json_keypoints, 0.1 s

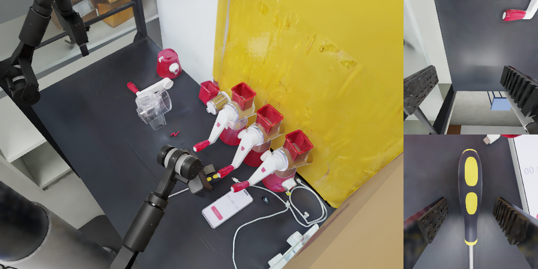R 527 -214 22, 38 -13 -91, -33 -94 0, 58. L 472 433 205, -6 2 -100, -3 -100 -2, 80. Camera 253 -499 947, 35 40 -85, 75 -66 1
{"right": {"points": [480.8, -197.7, 131.5, 539.7, -176.8, 21.8, 513.6, -250.8, 21.8]}, "left": {"points": [478.6, 430.7, 324.4, 470.6, 383.3, 203.7, 473.2, 483.3, 205.7]}}

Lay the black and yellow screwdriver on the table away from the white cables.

{"right": {"points": [483.6, -198.9, 126.0, 535.4, -197.7, 16.0, 522.3, -234.0, 16.2]}, "left": {"points": [478.6, 430.9, 324.3, 470.6, 383.6, 203.5, 473.1, 483.5, 205.6]}}
